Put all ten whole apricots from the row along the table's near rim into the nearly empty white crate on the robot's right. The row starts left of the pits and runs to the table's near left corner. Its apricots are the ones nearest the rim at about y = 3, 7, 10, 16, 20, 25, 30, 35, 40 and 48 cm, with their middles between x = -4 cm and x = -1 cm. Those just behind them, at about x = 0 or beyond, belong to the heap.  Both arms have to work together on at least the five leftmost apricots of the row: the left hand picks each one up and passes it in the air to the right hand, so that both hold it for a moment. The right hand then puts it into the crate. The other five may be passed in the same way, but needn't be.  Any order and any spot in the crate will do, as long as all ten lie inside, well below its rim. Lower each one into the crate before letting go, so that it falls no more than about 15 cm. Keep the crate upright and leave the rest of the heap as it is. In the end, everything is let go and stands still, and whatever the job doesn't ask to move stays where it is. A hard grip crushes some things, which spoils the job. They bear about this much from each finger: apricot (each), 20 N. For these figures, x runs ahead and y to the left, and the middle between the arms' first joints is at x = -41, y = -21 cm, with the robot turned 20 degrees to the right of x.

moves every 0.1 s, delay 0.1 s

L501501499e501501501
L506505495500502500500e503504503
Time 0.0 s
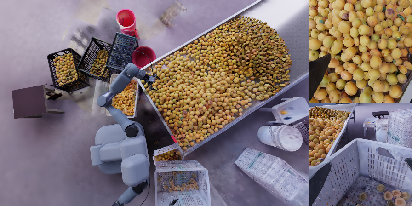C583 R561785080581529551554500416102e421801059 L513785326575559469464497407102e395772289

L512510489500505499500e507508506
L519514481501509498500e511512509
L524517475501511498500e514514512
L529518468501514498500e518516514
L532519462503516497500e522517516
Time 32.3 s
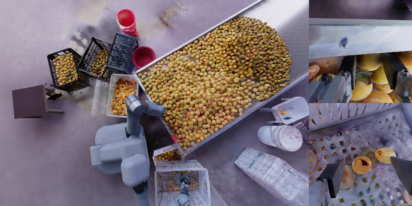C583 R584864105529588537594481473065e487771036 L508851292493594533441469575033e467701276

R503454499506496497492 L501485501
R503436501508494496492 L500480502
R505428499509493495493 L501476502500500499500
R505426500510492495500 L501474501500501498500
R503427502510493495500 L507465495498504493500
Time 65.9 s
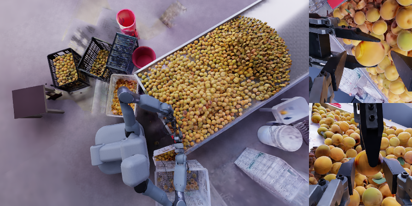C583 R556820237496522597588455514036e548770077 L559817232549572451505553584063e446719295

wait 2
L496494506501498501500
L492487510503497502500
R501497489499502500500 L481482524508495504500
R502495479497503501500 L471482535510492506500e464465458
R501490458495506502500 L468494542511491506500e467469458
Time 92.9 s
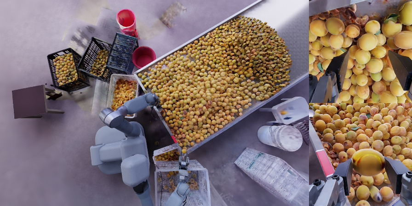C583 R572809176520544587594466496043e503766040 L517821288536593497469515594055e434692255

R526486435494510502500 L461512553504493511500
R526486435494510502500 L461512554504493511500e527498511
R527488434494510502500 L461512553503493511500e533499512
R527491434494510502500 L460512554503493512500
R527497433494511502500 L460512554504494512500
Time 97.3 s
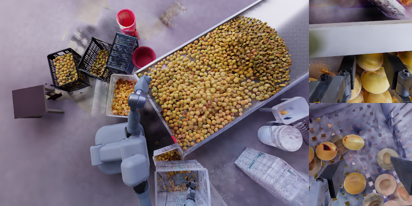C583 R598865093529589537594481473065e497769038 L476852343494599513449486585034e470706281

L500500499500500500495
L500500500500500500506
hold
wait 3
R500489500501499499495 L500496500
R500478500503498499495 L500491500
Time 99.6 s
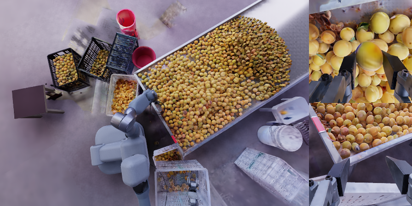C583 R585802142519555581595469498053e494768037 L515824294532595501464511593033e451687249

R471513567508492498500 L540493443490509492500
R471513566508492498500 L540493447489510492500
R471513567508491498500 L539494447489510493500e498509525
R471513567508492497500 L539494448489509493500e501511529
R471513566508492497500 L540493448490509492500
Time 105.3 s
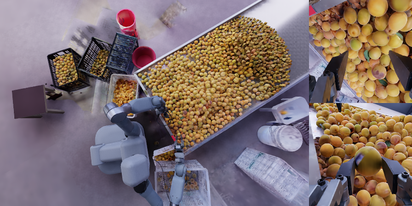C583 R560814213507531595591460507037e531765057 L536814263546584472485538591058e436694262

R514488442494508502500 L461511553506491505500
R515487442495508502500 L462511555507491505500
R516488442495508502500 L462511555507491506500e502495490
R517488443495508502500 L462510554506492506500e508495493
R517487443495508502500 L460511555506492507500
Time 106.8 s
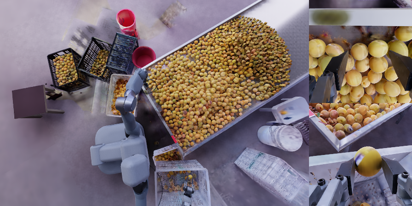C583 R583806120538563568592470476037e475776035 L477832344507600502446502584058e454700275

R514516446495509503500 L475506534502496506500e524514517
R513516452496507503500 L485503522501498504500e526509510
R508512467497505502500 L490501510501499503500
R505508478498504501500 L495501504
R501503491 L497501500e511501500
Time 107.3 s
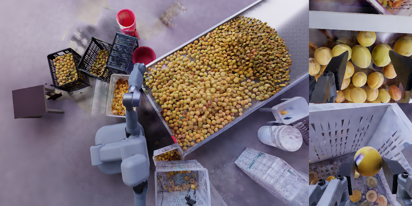C583 R589813097543570557590471467037e472777035 L469834356500600504442496581058e462705282

R500501496 Le511501500
L497501500
hold
hold
hold
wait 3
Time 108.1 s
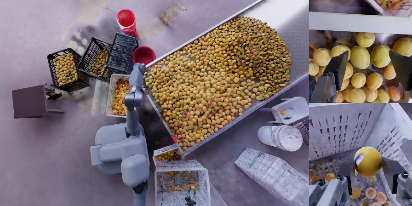C583 R589813096544570557590471466037e472777035 L468834357499600505442496581058e464705282

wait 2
R500507500499500501500 L500504500500500500495
R500515500498500501500 L500508499500500500495
R500530501496500503500 L499514498500500500492
R499541502494499504500 L500518498500500500493e510508507
R499546502494499505500 L500518497499500500495e512508507
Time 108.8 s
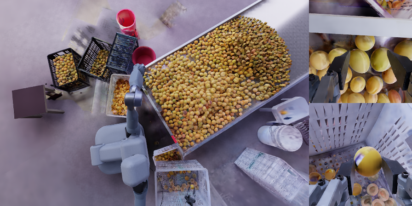C583 R589822095542573553590472467037e472776035 L468838356500600505441496581051e464707284

R499546502494500505500 L497516498
R498547501493500505500 L500517500
R498547502493499505500 L502518500
R498547502494499505500 L502517499
R498547501494500505500 L502515499
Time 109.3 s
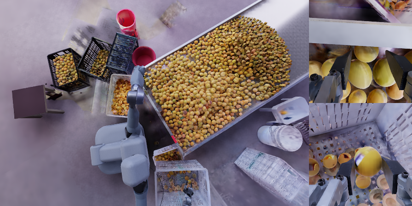C583 R589845095535582544593476471037e478773035 L467847356499600504441496581048e467711287

R498543499494500505500 L502512500
R499539500494500504500 L501509500
R500527499496501503500 L501505501
R498518500498500502500 L502502501
R501508499499500501530 L502501501501501500495
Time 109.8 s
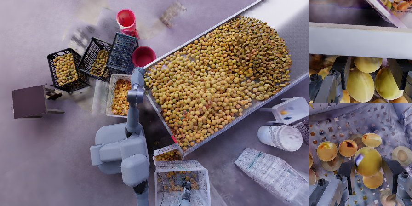C583 R588864094529588537594480473037e486771035 L467852355499600504441497581048e466713290

R500503500500500500530 L502500501501501500495
R500500501500500500521 L502500500500500500492
R500500501500500500506 L502499501500500500492
L502499501500500500492
L501499501500500500492
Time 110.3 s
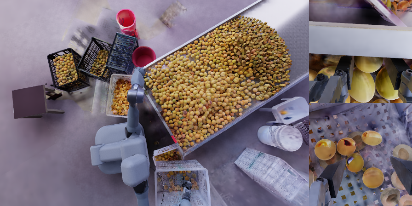C583 R589865094529588537594480473065e487770036 L467852356499600504441496581038e466713290

L500499501500500500492
L500500501500500500492
L500500500500500500495
L500500500500500500495
L500500500500500500506
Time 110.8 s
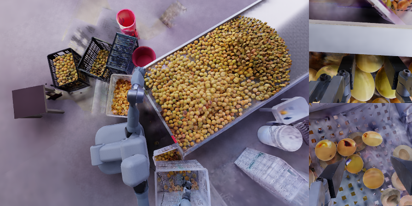C583 R588865094529588537594480473066e487770036 L468852356499600504441496581035e466713290

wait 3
R500489500501499500495 L500495500
R500478500503498499495 L500490500
R503454499506496497492 L500479501
R502438499507494496492 L500471501
R505429498508494495492 L506456496500502496500
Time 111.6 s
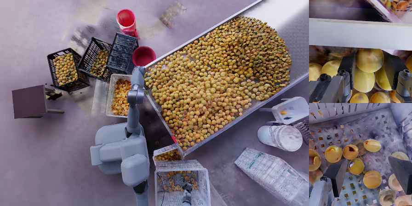C583 R587853095527586543595481477059e484771035 L468846355499600504442497581035e466710287

R504429498509493496495 L513444492500504492500
R504429500509493496500 L526457473500505491500
R503429503509494495500 L536477454499505490500
R498436521510493495500 L542492439497505490500
R494445536510492495500 L543495439498505491500
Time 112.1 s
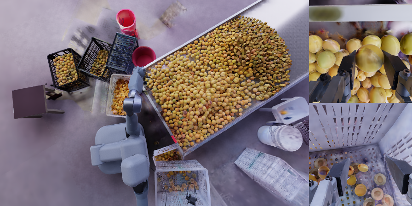C583 R587817099526575561597478486053e483772035 L480827342513599502448505585035e463698271

R488463551510491495500 L544496438498505491500
R485477561510491496500 L543497438497505491500e482485471
R481491565509491497500 L542496438498506491500e478488473
R480498566508491496500 L544495438498506490500
R479505566507491497500 L543495438498506490500
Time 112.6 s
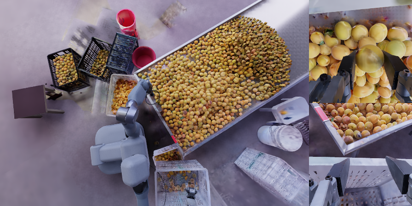C583 R582801128522560577596471495053e487771035 L502824312529596498458515589035e456690257

R478508567507491498500 L542495439497506491500
R477511566507492498500 L542494439494507493500e477499495
R477513566508492498500 L541495439492509493500e475504508
R476514566508492498500 L544493439491510492500
R477514565508492498500 L542494440492510493500
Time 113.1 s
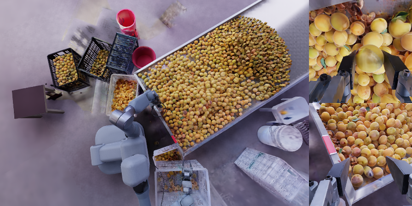C583 R574805163514546587594466503053e497768038 L524822282542589484472529591035e449688253

R476513565508491497500 L542495441492510493500e499507519
R477513565508491497500 L541496440491510493500e502510526
R478513565508492498500 L541494439491510493500
R478514564508492498500 L541494441492510494500
R480513558507493498500 L537496446492510494500
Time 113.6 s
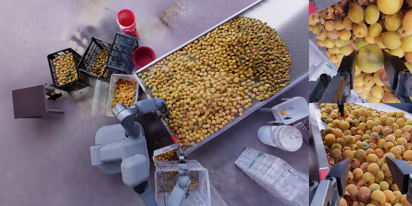C583 R564810199504531595590459510053e519766048 L546818251548580463492545589035e452692262

R484512551507494499500 L535496452493509494500e521515527
R491508535505496499500 L524497467495505496500e514512521
R496506521502497499500 L516497479497503497500
R501502509 L507499492
R502500502 L503500498
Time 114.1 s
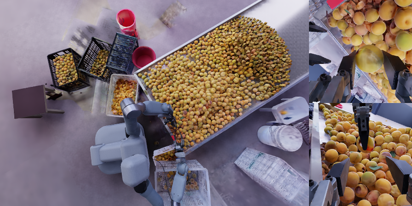C583 R557814218496523597588455515053e536769061 L558817233549572451505553584035e461696270

R502500499
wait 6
R500500508
R499501515
R496504525
R496506530
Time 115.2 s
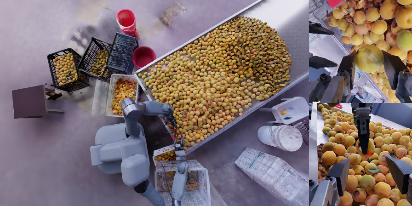C583 R557814223496523597588455514053e539769065 L559817233549572451505554584035e461696270

R496507530
R498507526
R499505519500500500495
R499504515500500500495e509495516
R499503509500501500492e507492511
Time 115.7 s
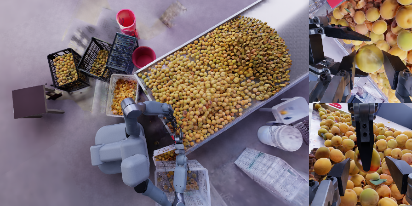C583 R556817236496523597588455514050e547771075 L559817233549572451505554584035e461696270

R499502505500500500492
R498501502500499500492
R499500501499500500492
R499501500499500500492
R499500500500500500492
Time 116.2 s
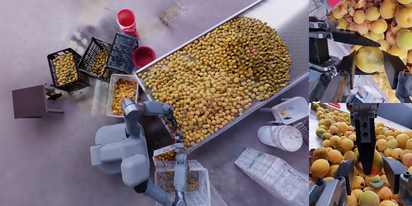C583 R556818238497523597588455514039e549769078 L559817233550572451505554584035e461696270

R499500500500500500492
R499500500500500500495
R499500500500500500495
R499500500500499500506
hold
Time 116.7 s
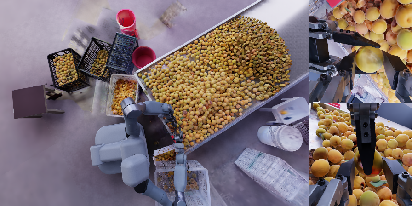C583 R556818238497523597588455514037e549769078 L559817233549572451505554584035e461696270

hold
hold
hold
L499500500500500500519
L499500500500500500519
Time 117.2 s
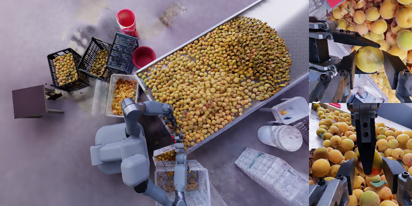C583 R556818238496523597588455514037e549769078 L559817233549572451505554584037e461696270

L500499500500500500513
hold
hold
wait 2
L495492507502501501500
L489484513505502502500
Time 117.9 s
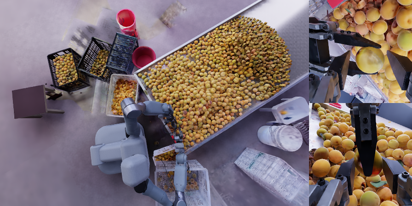C583 R556818238496523597588455514037e548769077 L558816233548572451505553584052e460696269

R501498491499502501500 L478482533510504503500
R502495481498503501500 L467484548513506505500
R503492462496505502500 L465494558514504505500
R503489449495507502500 L465504560514504504500
R505488443494508502500 L462510560514505505500
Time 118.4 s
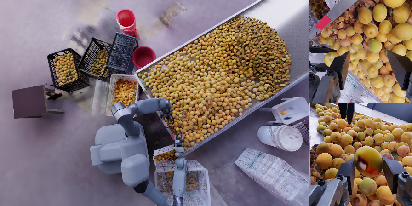C583 R558815226502527596590457510037e541766068 L543812253537585463511536593052e447693262

R504489443494507503500 L463509560513505505500
R507489442495508502500 L463509559513504505500
R509489442495508502500 L463510560513504505500
R508489442494508503500 L462510559514505506500
R510489442494509502500 L462509560514505506500
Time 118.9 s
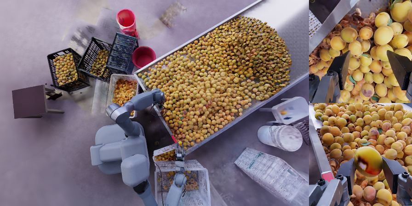C583 R563811195514538591593463501037e514764045 L522818284525595483519513597052e442693262

R510488443495509502500 L461509559513505506500
R510489443495508502500 L460510560512504506500
R512488442494508502500 L460511559509504508500
R514488441494509502500 L460512559506503510500
R515488441495509501500 L460512560506503510500
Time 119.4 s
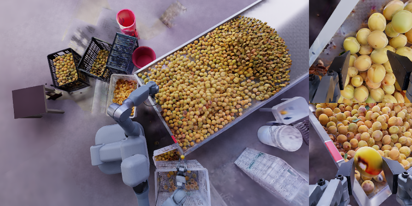C583 R567806164524549584594468492037e487771036 L502823315512599501529495596052e445693263

R514490441495509501500 L459511561507503510500
R514494440494510502500 L459511560506503510500
R514497439494510502500 L459511560506504510500
R514501439495510502500 L459511561507504511500
R514504439495510502500 L459510561507503511500
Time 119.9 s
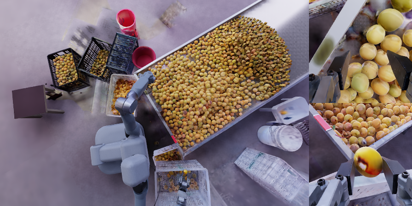C583 R572804133534559573593470481037e471778035 L482829345494599513537490592052e454699274

R513510440494509503500 L463509556506503509500
R512514440494509503500 L465508552506503508500
R510516446495509503500 L476506536504502506500
R509517452496508502500 L485503522503501504500
R506513468497505502500 L494501511
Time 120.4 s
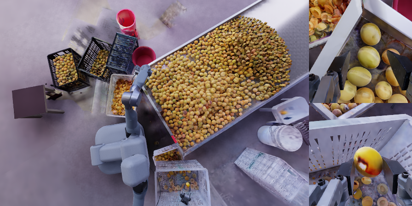C583 R578810103542568560591471470037e464781035 L466833369482596522543488589052e460707284

R503509479498504502500 L498501504
R501504491
R500502496
hold
hold
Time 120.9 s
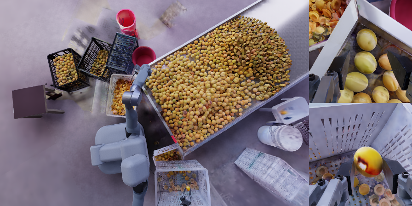C583 R579813096543570557590472467037e462781036 L465834371481595523544487589052e461708285

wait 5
R500507500 L499504501499500501496
R500515500498500501500 L498508502498499502500
R500530500495500503500 L497514503498499503500
R499540502494499504500 L497517505498499504500
R498546503494499505500 L497516504497498505500
R498547503494500505500 L498513505498498504500
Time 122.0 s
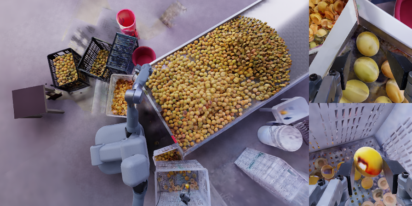C583 R579827094541575552591473468037e463779035 L464840372476595519543493590049e464713290

R498547503494499505500 L497514506
R497546503494499505500 L494517504
R498546502494499505500 L494516502
R498547501493500505500 L495513502
R499543500494500504500 L497510502
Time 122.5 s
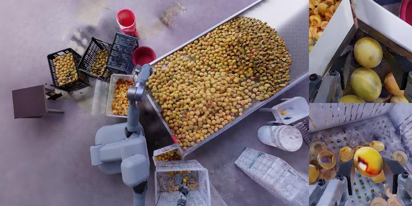C583 R579850094534584542593477471037e469775035 L461848374473595518542495590049e465719295

R498539501495500504500 L497508501
R499527500496500503500 L498504502
R499517500498499502500 L498502502
R500508500499500501530 L498500502500500501495
R500503500500500500530 L498499502500500501495
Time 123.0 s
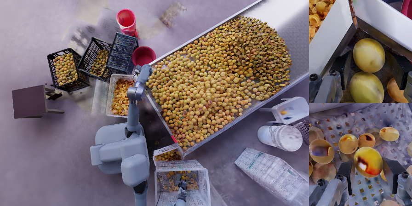C583 R578864094529588537594480473041e476772034 L461851374473595518543495590048e465721296

R501500501500500500521 L498499502501500500492
R500501501500500500506 L498499501501500500492
L498499500500500501492
L499499500500500500492
L500499501500500500495
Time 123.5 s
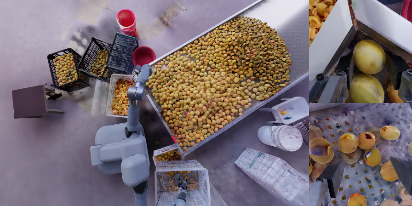C583 R578865094529589536594481473066e477772034 L460851374473595518543495590040e465721296

L501499501500500500495
L501499501500500500506
hold
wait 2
R500490500501499500495 L500495500
R500481500502498499495 L500491500
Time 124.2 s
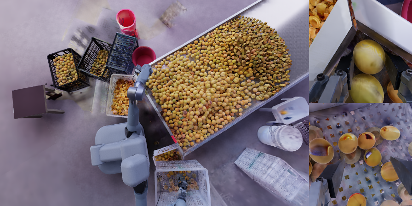C583 R578865094528588537594481473065e476772034 L461851374473595518543496590039e465721296

R503461500505496497500 L500481500
R502447500507495497500 L499474500
R505439498507495496500 L507459496499498497500
R505438498507494496500 L513449491497497494500
R504438498507494496500 L526459475496497491500
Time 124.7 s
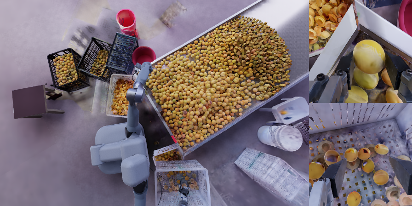C583 R577842096527583548596481480062e472774034 L463837373475596516541496591039e465714290

R504439497507495496500 L534475458496496490500
R503440505508495496500 L537491442494496491500
R502442513509494496500 L539497438494497492500
R498452528509493496500 L539500437494498492500
R496460539509493495500 L539500438494498491500
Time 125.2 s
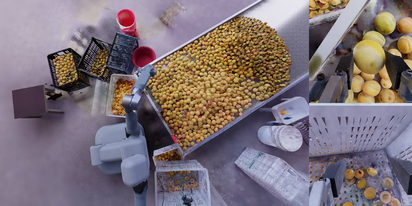C583 R577813101525573564597477488062e474775035 L480826351490599508534496594039e461701277

R492474550508492496500 L538499438494497491500
R490484554508493496500 L538498438494497492500
R488493557508493497500 L538498439494498492500
R487498558507492497500 L538498439495498492500
R487503558506492498500 L537498438495498492500
